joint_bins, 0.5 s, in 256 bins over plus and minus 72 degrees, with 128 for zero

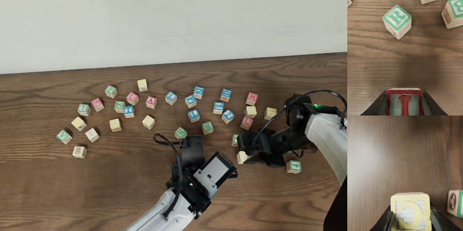R joints -12 119 84 -64 -34 -105, 364 -229 67, -2 57 -82, 100 1 -2, 30. L joints -51 118 79 -26 -29 -44, 362 -60 65, 62 2 -78, 0 -100 -3, 29. Camera 168 -15 749, 45 -2 -89, -7 -100 -1

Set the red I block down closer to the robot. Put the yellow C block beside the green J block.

127 135 119 143 128 127 40 129 135 122 141 129 130 41
